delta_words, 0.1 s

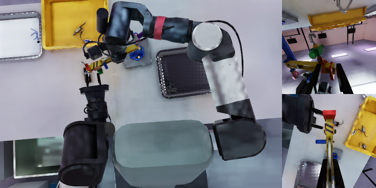R -112 881 269, -19 98 -8, -43 -1 90, 9. L -211 958 193, -16 1 99, -97 -17 -16, 34. Camera 1138, 0 99 11, 100 0 0

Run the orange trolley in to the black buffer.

R right 0 close 1 L right 25 down 3 away 13 tipaway 3 ccw 1 tipright 11 close 1
